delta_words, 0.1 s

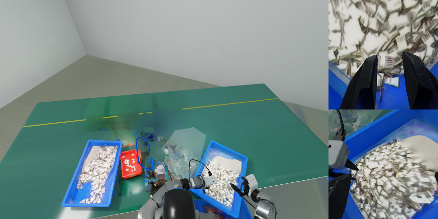R 438 877 247, -36 59 72, 92 9 38, 82. L 315 1042 270, 60 79 13, 19 2 -98, 22. Camera 1094, 2 74 67, 100 -2 0

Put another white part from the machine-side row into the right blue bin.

R right 0 tipaway 0 L right 3 up 4 near 1 tipaway 0 open 1
